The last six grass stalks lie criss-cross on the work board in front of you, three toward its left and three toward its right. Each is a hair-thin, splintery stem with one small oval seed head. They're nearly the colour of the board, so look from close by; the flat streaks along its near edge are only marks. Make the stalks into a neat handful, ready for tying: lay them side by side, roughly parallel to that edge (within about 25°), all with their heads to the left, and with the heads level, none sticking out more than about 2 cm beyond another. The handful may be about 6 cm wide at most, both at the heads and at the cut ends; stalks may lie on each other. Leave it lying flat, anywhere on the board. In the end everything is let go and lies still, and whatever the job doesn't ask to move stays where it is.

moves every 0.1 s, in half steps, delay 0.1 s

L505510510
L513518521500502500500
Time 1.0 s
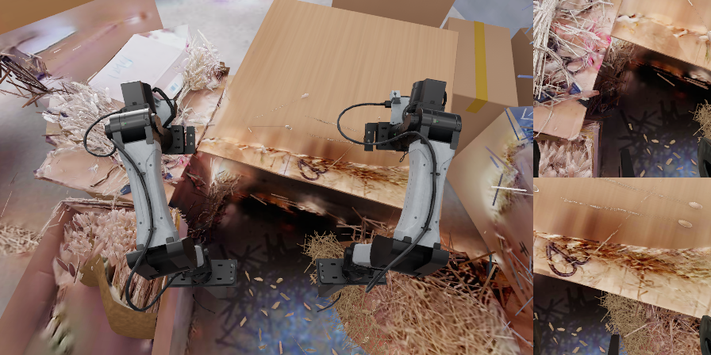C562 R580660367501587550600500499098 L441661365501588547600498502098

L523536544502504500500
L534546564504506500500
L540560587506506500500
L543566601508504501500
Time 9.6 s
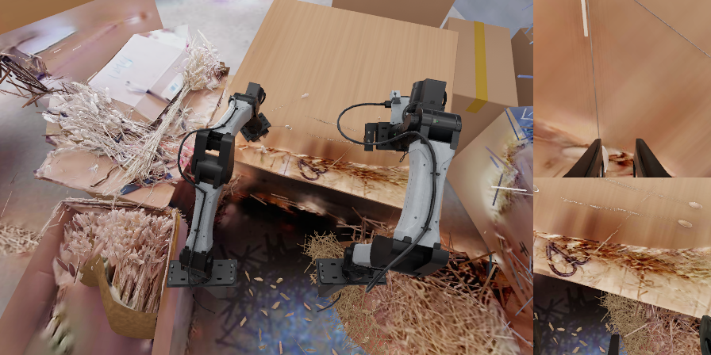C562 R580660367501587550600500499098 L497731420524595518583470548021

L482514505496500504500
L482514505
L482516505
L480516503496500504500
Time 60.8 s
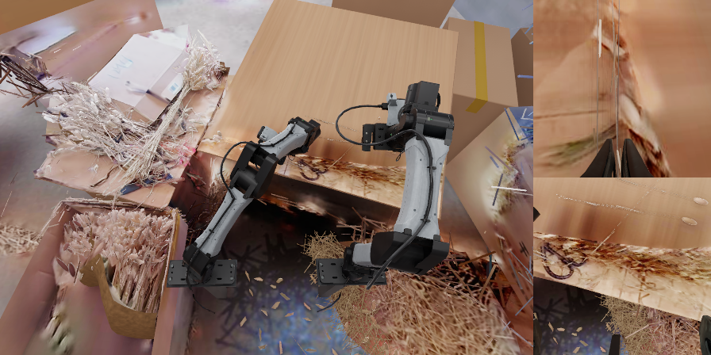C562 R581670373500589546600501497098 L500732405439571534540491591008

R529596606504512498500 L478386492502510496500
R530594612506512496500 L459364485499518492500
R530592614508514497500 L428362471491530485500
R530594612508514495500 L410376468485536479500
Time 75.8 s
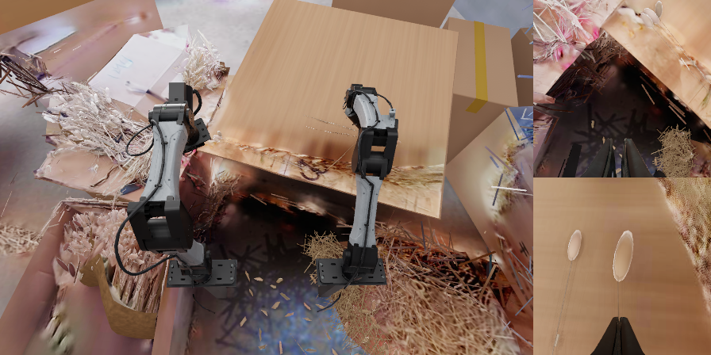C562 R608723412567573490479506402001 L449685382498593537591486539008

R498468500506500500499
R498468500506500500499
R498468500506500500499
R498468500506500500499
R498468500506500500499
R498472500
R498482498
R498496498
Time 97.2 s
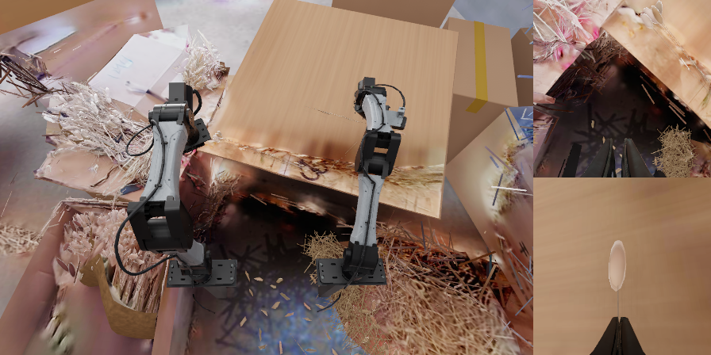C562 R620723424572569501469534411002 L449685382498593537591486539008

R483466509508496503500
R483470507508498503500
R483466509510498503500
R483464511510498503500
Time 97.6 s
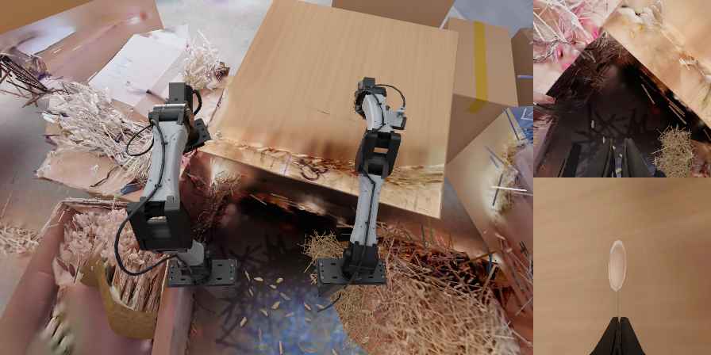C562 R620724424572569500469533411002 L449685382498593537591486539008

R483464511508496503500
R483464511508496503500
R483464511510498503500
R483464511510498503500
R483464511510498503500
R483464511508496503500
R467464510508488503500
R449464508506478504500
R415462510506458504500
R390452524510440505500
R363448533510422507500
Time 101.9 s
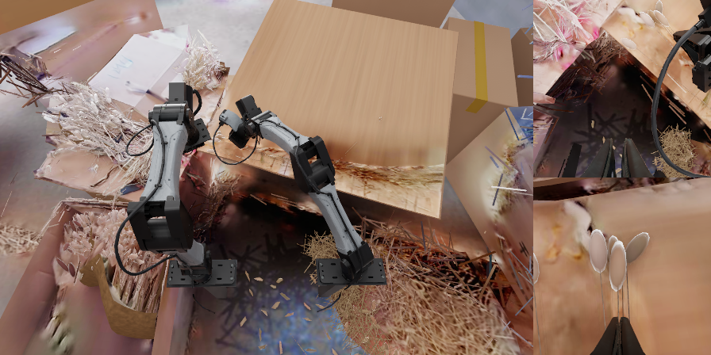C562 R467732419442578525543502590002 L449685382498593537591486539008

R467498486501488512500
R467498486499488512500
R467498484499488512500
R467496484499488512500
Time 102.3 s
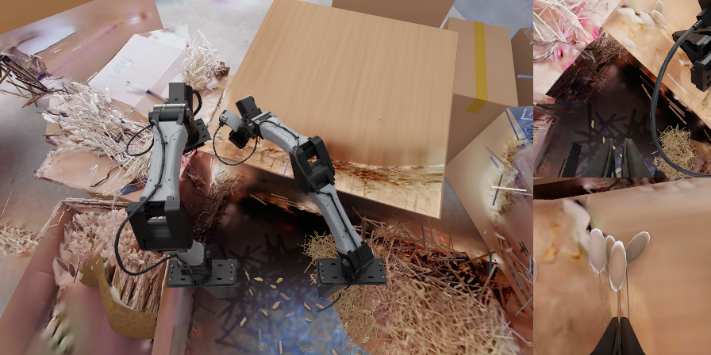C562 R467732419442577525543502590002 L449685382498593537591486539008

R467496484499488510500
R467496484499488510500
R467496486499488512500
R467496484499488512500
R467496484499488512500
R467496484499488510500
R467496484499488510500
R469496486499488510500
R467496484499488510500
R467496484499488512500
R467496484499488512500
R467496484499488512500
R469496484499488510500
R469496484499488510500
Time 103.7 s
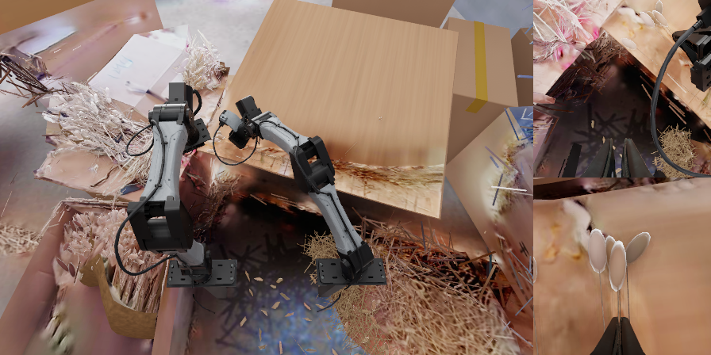C562 R467732418441577525542502591002 L449685382498593537591486539008

R471498486499490510500
R475496488499492510500
R477496490499492508500
R479498490499492508500
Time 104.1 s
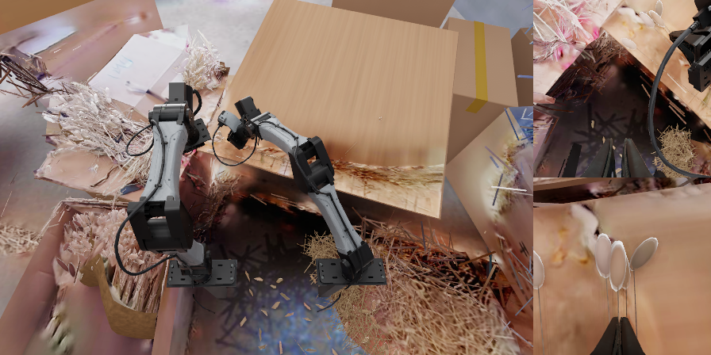C562 R466732418440576524541503591002 L449685382498593537591486539008

R479498490499492508500
R479496490499492508500
R479496490499492508500
R478496492499492508500
R476496494500494506500
R476496494500494506500
R476494494500494506500
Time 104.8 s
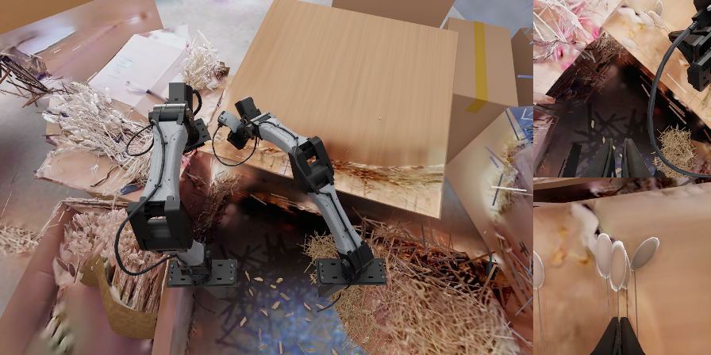C562 R466732418440576524541503591002 L449685382498593537591486539008

R478494492500494506500
R478492492500494506500
R480492493500494506500
R480492493500494506500
R480492493500494506500
R480494493500494506500
R480494493500494506500
R480492493500494506500
R482492495500494506500
R482492495500494506500
R482492495500496504500
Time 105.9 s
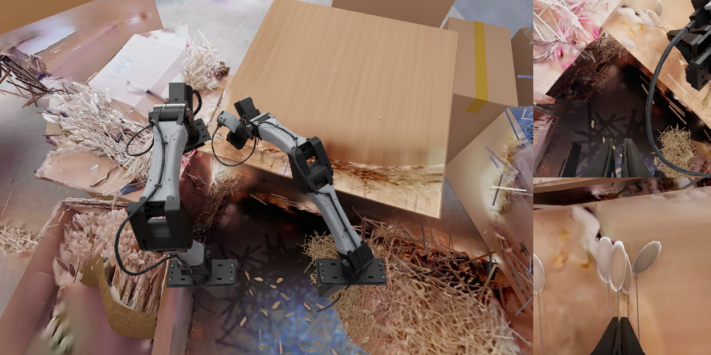C562 R465733418440576524540503592002 L449685382498593537591486539008

R484492493500496504500
R484492493500496504500
R486492493500496504500
R488492495
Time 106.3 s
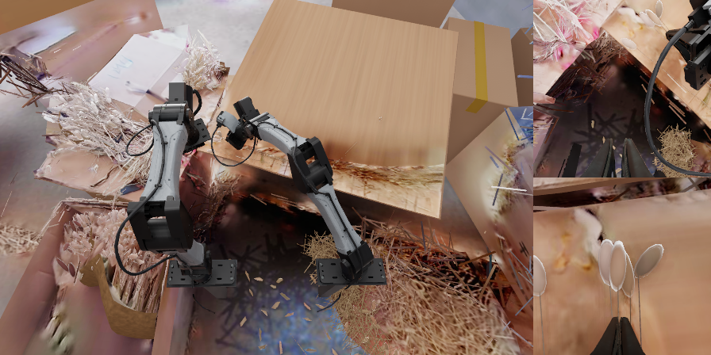C562 R464732418439576524540503592002 L449685382498593537591486539008

R488492495
R488492495
R488492495
R488492495
R488492495
R490494497
R492494497
R492494497
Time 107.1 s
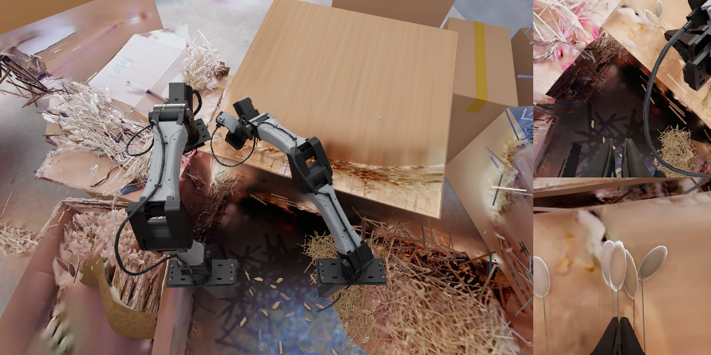C562 R464732418439576523539503592002 L449685382498593537591486539008

R492494499
R492494499
R494498502
R496502504
R499504512
R505504520
R509504521
R511504517
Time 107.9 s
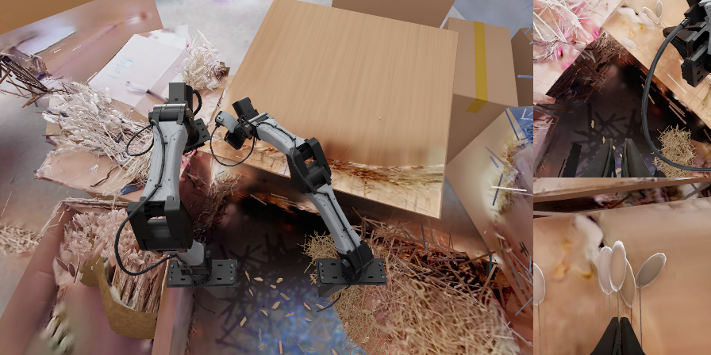C562 R462733419438575523538503592002 L449685382498593537591486539008

R513502511
R513502511
R514502507
R512502507
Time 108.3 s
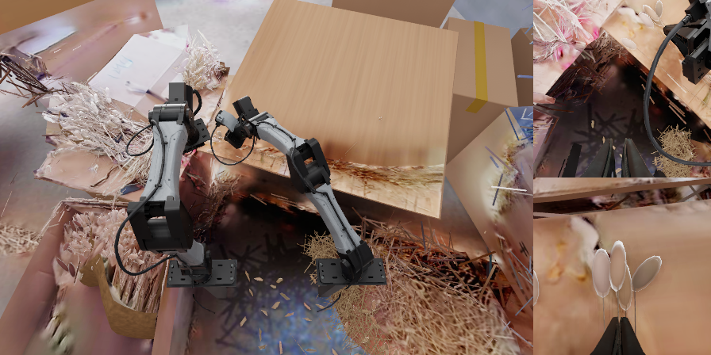C562 R463733420438575523537503593002 L449685382498593537591486539008

R512502507
R512502507
R512502507
R512502507
R512502507
R512502507
R512502505
R508502503
R504502500
hold
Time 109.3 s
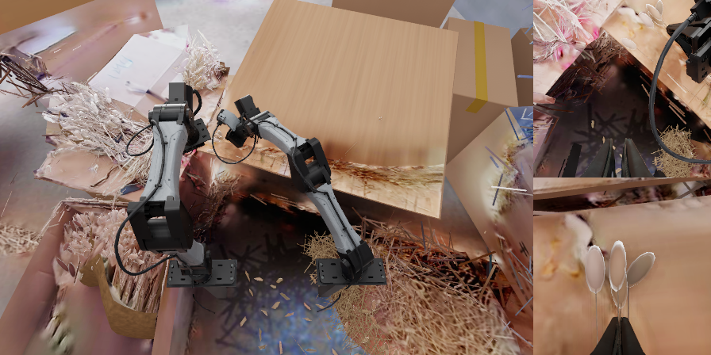C562 R464733421437575523538503592002 L449685382498593537591486539008

hold
R502502498498498500508
R502502498498498500508
R502502500500500500506
hold
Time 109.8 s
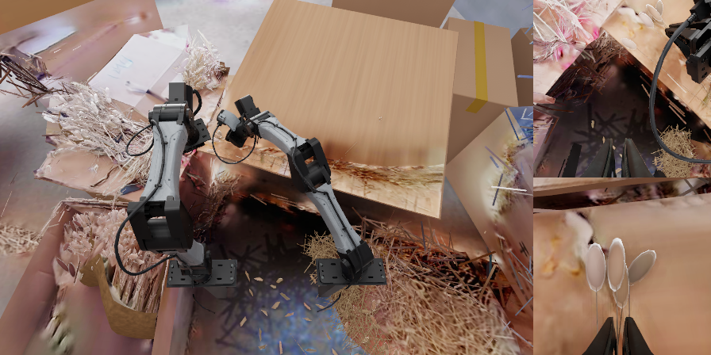C562 R464734420438575522538504593008 L449685382498593537591486539008

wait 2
R500486502
R500476502504500502500
R496454500506500504500
R494434496510498507500
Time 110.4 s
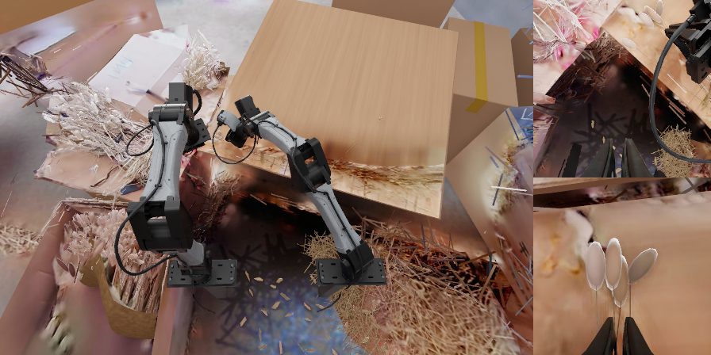C562 R464734420438575522538504593008 L449685382498593537591486539008

R488436469512490507500
R480436444516482507500
R472432442519478509500
R460432443521476510500
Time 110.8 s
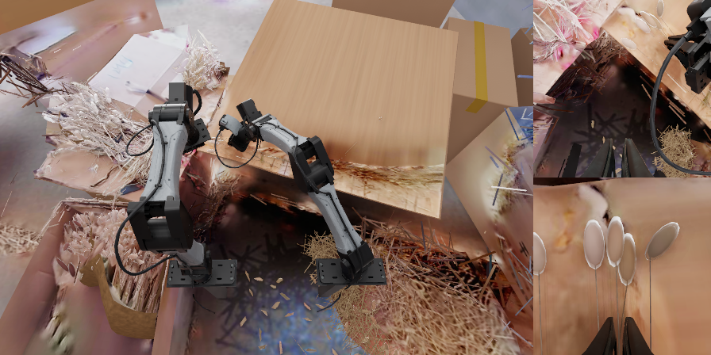C562 R467735414439577519534504594008 L449685382498593537591486539008

R457436455521478512500
R464440463517482511500
R473440478515486511500
R479438488515490511500
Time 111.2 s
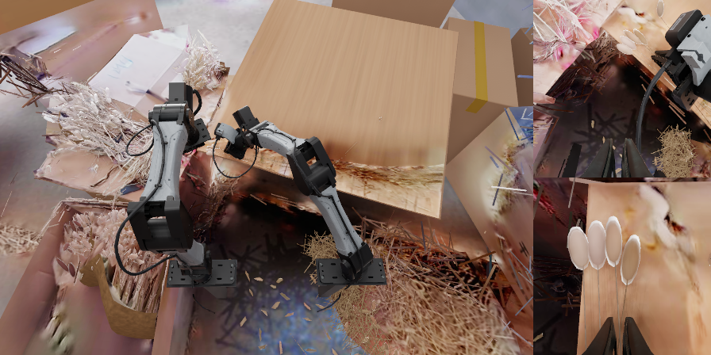C562 R463736407437576516526501597008 L449685382498593537591486539008

R480436495513492509500
R480436495513494509500
R480436495511494509500
R480438495511496509500
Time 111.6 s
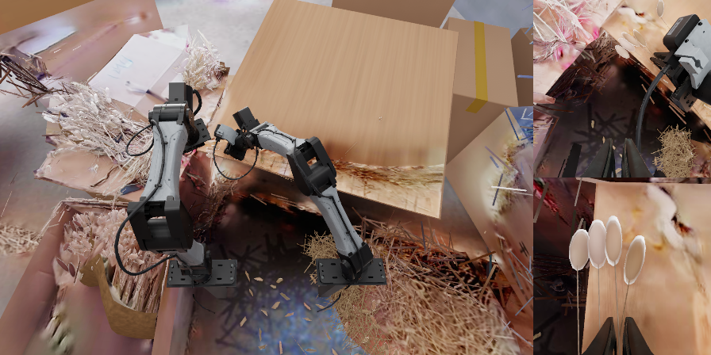C562 R463735406436575516524500597008 L449685382498593537591486539008

R480438495511496509500
R480438495511496509500
R480438497509496509500
R480438497509496509500
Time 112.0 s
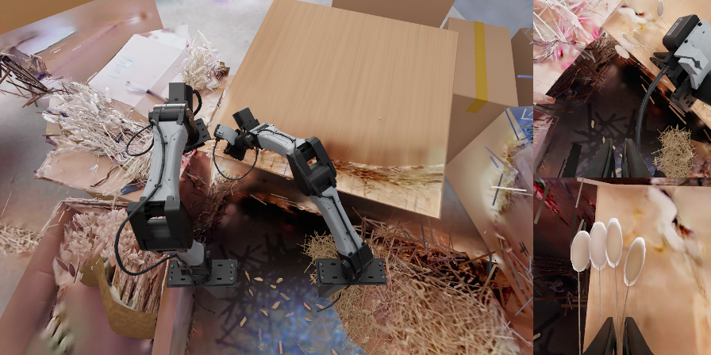C562 R463735406436575516524500597008 L449685382498593537591486539008

R482440497509496509500
R482440497509496509500
R482440497509496509500
R482440497509496509500
R482440497509496509500
R482444497509496509500
R486460497508498507500
R494486498
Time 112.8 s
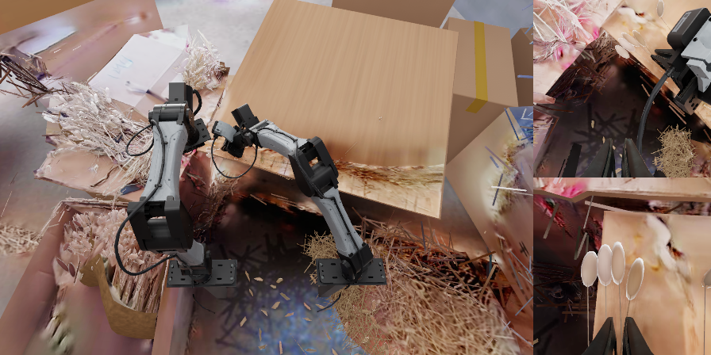C562 R461727406433572518522496597008 L449685382498593537591486539008

R500506498
R504514496
R502512498
R502512498
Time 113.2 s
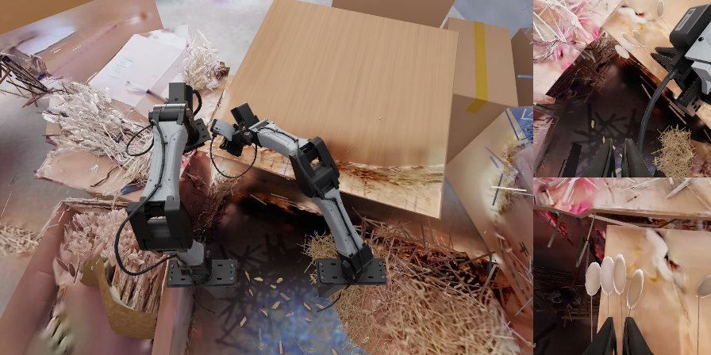C562 R460726406432571519522496597008 L449685382498593537591486539008

R502510500
R502510500
R502510500
R502510500
R502510500
R500510496502502494512
R498512494509502491512
R495512490519504483507
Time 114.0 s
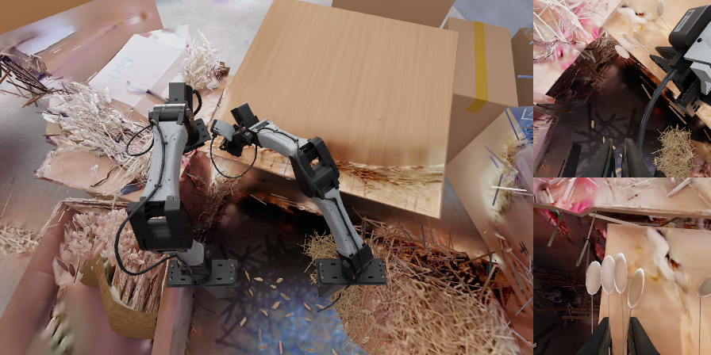C562 R460727405433572519522495597019 L449685382498593537591486539008

R493508489530506478500
R491498491542508473500
R490490497550510467500
R492490501557512464500
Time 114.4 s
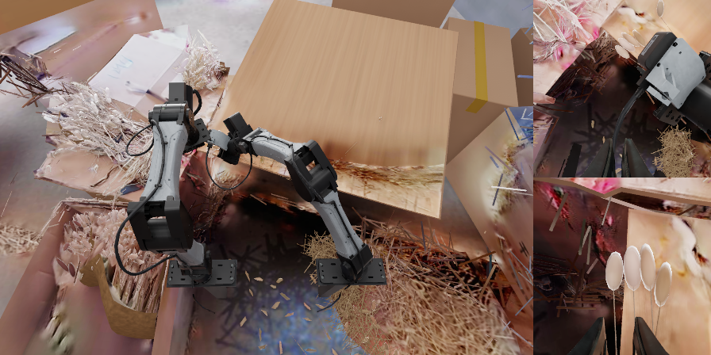C562 R458731399442577528520480596019 L449685382498593537591486539008

R498494506559514462500
R503500510555514464500
R509502515553516466500
R513500521546516471500
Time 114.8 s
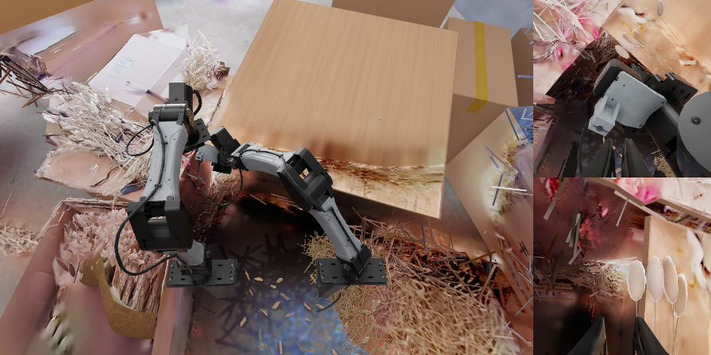C562 R454732395455576546515455588019 L449685382498593537591486539008

R515500521540516475500
R513500521531514480500
R513504519525512484500
R513510517519510485500
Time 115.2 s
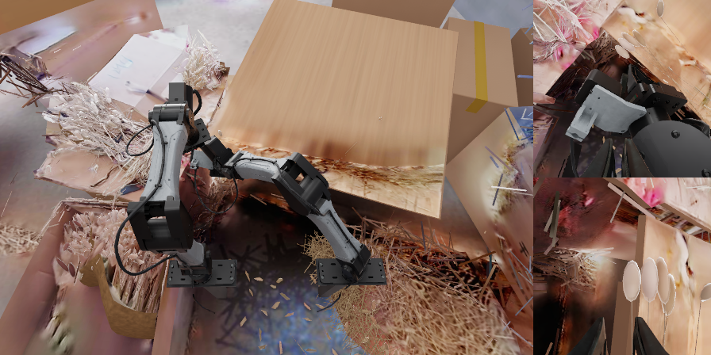C562 R454732396463572559513441580019 L449685382498593537591486539008

R513516513515510487500
R513518511511508489500
R511520509507508490500
R514524507505506492500
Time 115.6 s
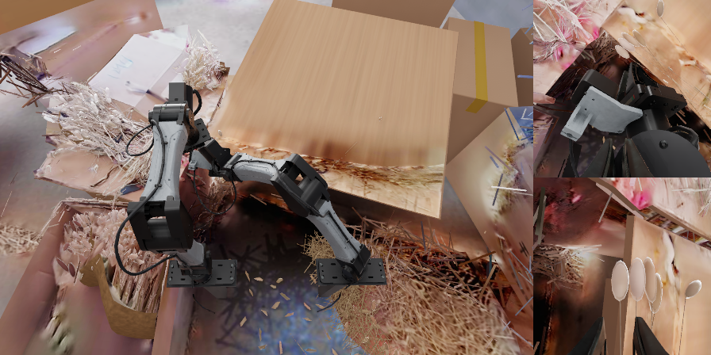C562 R454731396466570563512437577019 L449685382498593537591486539008

R512524507503506492500
R512524507503506492500
R512522507503506492500
R512522507502506494500
R512522507502506494500
R512524507502506494500
R510522507502506494500
R512522507502506494500
R512522507502506494500
R512522507503506492500
R512522507502506494500
R512522507502506494500
R512522507502506494500
R510522507502506494500
R510522507502506494500
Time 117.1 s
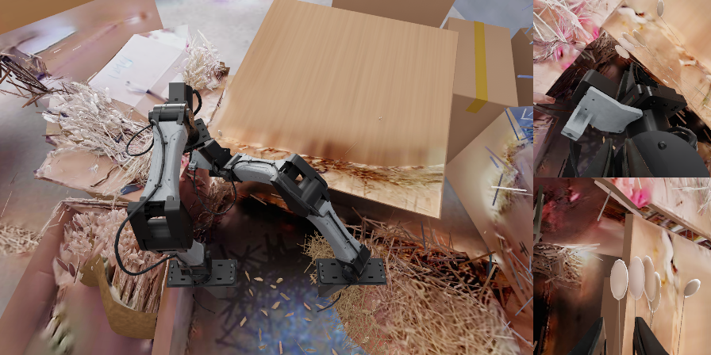C562 R454731397466569564512436576019 L449685382498593537591486539008

R510522505502504494500
R510524505500504494500
R508524505500504494500
R508522505500504494500
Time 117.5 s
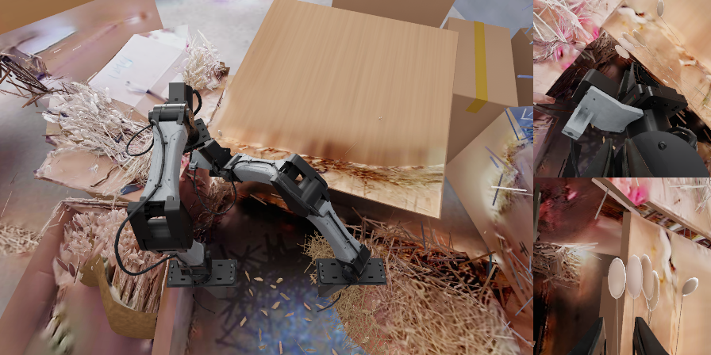C562 R455731397467569564513436576019 L449685382498593537591486539008

R508522505500504494500
R508522505500504494500
R508522505500504494500
R508526505500504494500
R506528506
R503530508
R501528510500500500500
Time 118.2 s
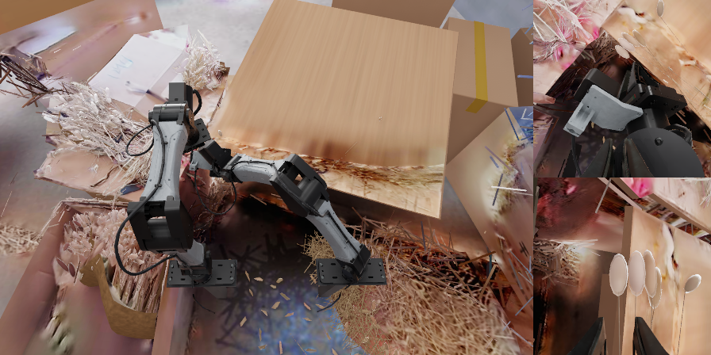C562 R455733397469570564512436576019 L449685382498593537591486539008

R499522514
R499520518
R501520518
R501520518
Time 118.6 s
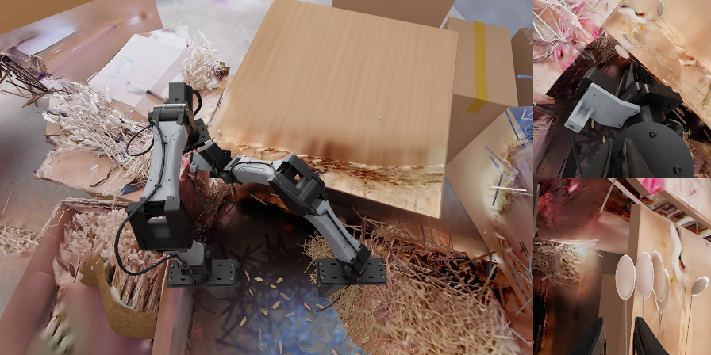C562 R455735397468569565512435575019 L449685382498593537591486539008

R503516518
R501510520
R499504518
R499504516
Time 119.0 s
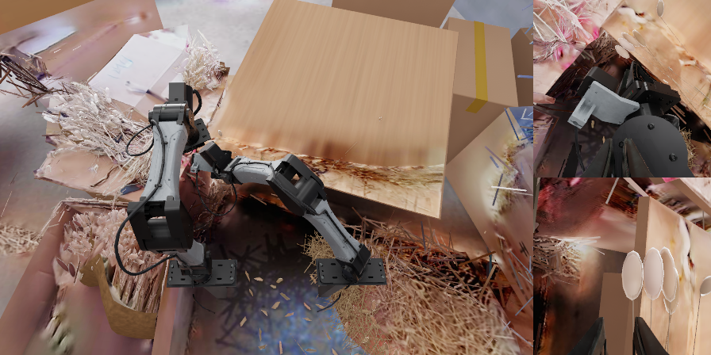C562 R455736398469570565511435575019 L449685382498593537591486539008

R497504514
R499504514
R499504514
R499504514
R499504514
R499504514
R499504514
R501506510
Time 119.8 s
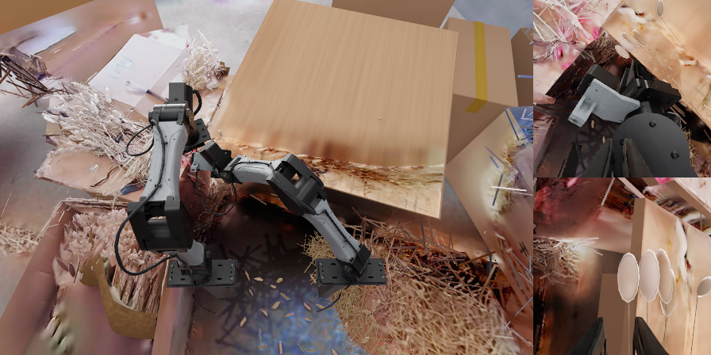C562 R455736399469569565512435575019 L449685382498593537591486539008

R500504506
hold
R496500498
hold
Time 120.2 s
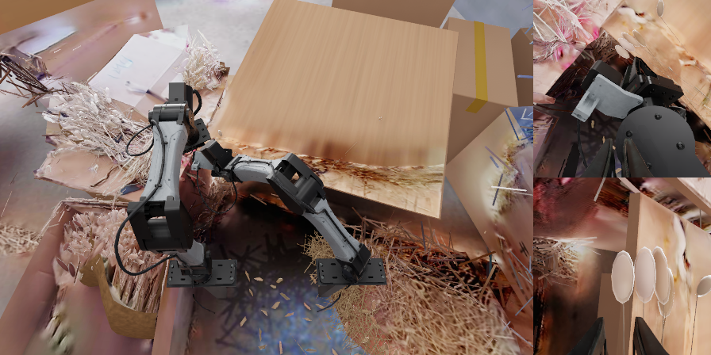C562 R455737400469569565512435575019 L449685382498593537591486539008

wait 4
R500502502500500500494
R504502504500500500494
R502502504
R502502504
R504502504
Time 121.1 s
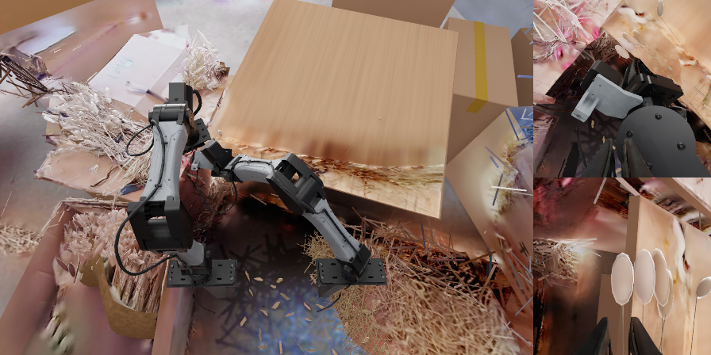C562 R456737401469569565512435575014 L449685382498593537591486539008

R504502504
R504502504
R504502504
R502502502
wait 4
R500502500500500500494
R500500502500500500494
R500500502500500500493
R500500500500500500495
hold
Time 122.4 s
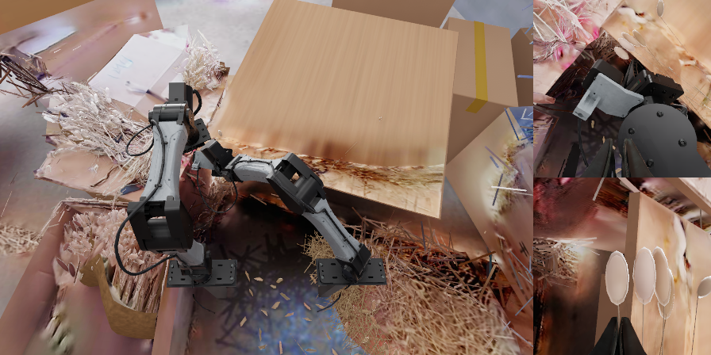C562 R456737401468569565512435575002 L449685382498593537591486539008

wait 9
R502494500
R502488500500500504499
R502484500
R502480500
R502480500
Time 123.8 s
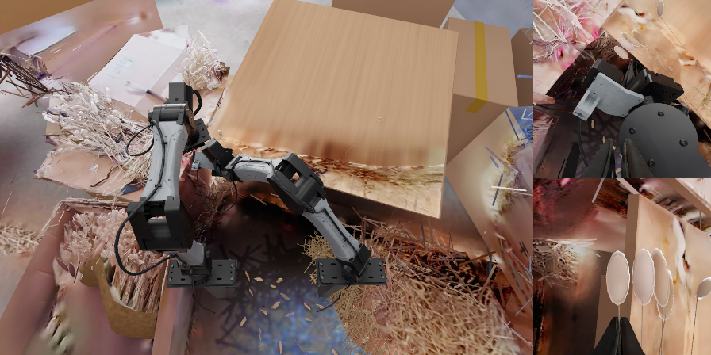C562 R455737401468569565512435575002 L449685382498593537591486539008

R502482500
R502482500
R502482500
R502482500
R502482500
R502482500
R502482500
R502482500
R502484498
R502484498
R500488498
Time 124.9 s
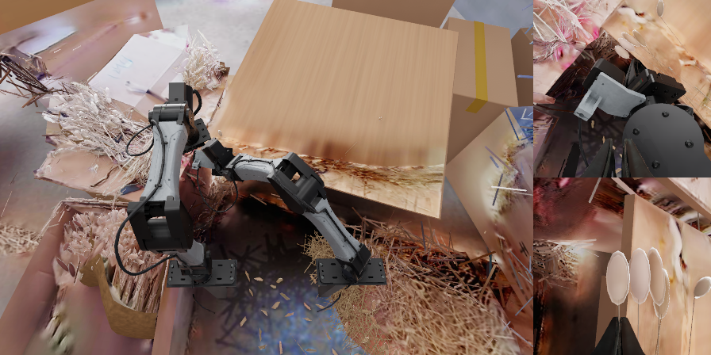C562 R456736401468569565513436575002 L449685382498593537591486539008

R500490500
R500490500
R500490500
R500490500
R500490500
R500490500
R500490500
R500492500
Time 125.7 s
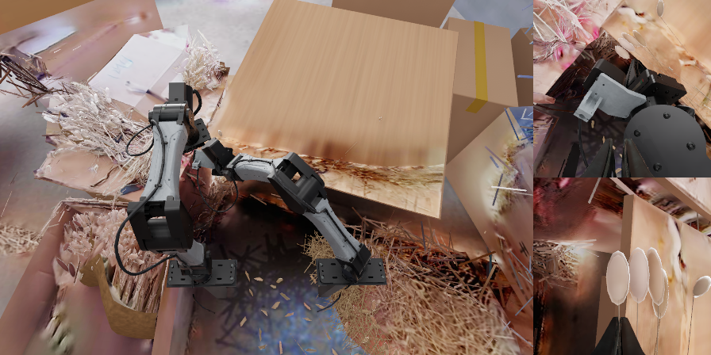C562 R456736401467569565513436575002 L449685382498593537591486539008

R500494500
hold
hold
hold
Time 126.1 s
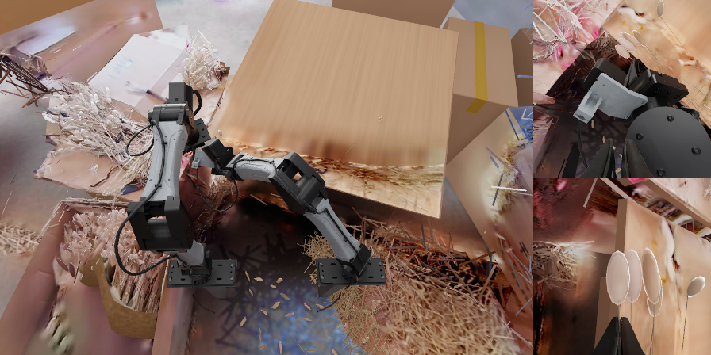C562 R456735401467569565514435575002 L449685382498593537591486539008

R502502500500502502499
R504502502
R506502506
R507498511502504502499
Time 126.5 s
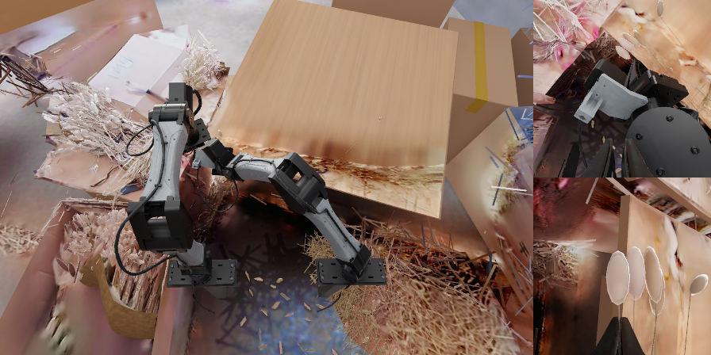C562 R456735401468569565514436576002 L449685382498593537591486539008

R507496513
R507496513
R505500512502504502499
R503502514
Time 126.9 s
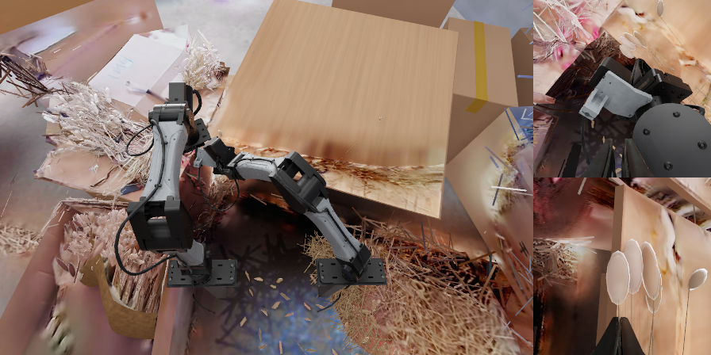C562 R458736402468569565515436575002 L449685382498593537591486539008

R499504514502504502499
R499508516
R499510520502506500499
R496514522502506500499
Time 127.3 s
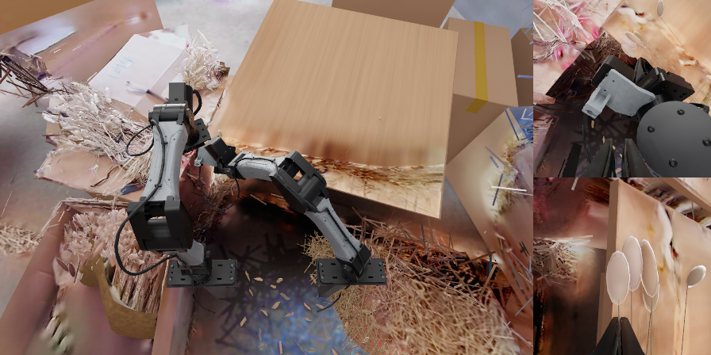C562 R458735403469569565516436575002 L449685382498593537591486539008

R496518522502506500499
R501528520500506498499
R503538516498506496499
R505540518498508494499
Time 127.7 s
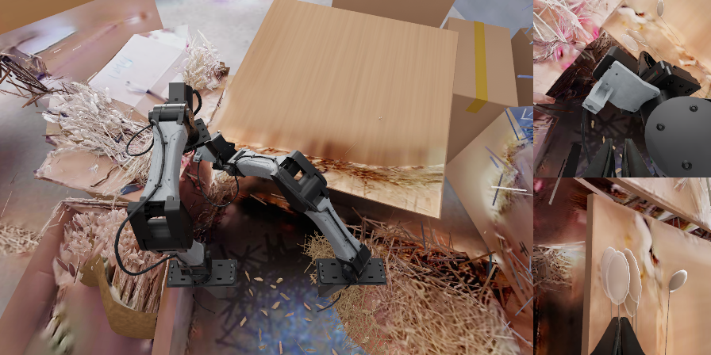C562 R457732405467567567520436574002 L449685382498593537591486539008

R505540516498508494499
R505542512497506492499
R507542511497506492499
R507542511497506492499
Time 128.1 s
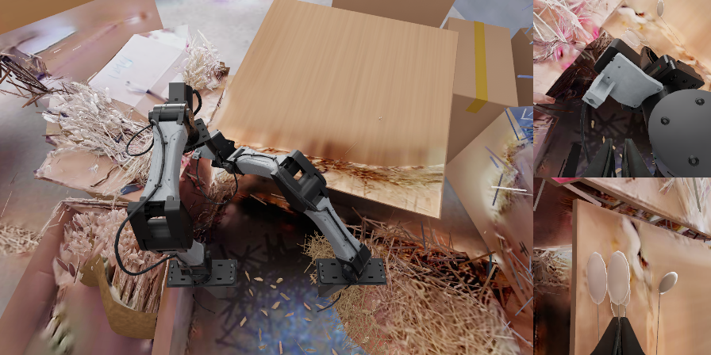C562 R457730407468566568521435573002 L449685382498593537591486539008

R507546509497504492499
R508548507497504492499
R506550504497504492499
R506550504499504492499
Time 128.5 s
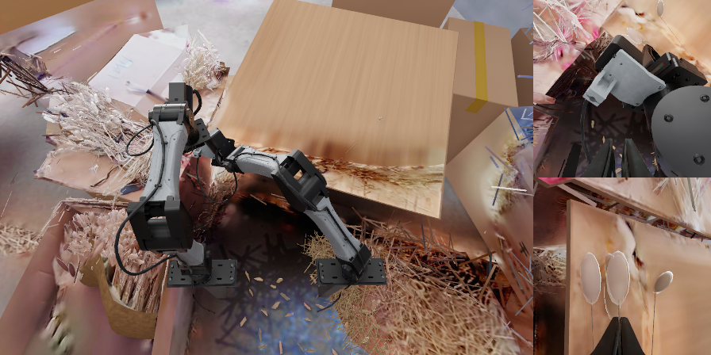C562 R457730407469567568522436573002 L449685382498593537591486539008

R504548504499502492499
R504548504499502492499
R504548504499502492499
R504548504499502492499
R504548504499502492499
R504548504499502492499
R504548504499502492499
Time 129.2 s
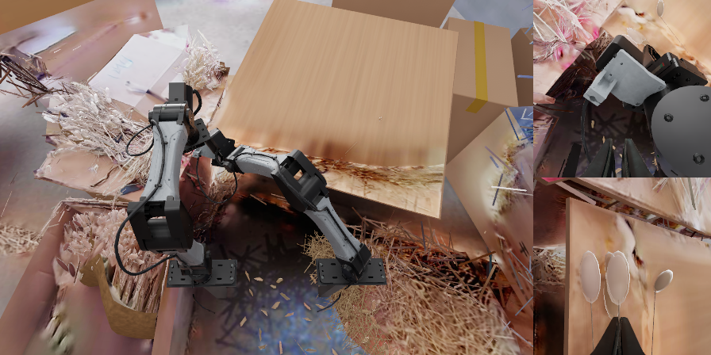C562 R457731408470567568522435573002 L449685382498593537591486539008

R502542504498502494499
R500524504
R496504504
R496504500
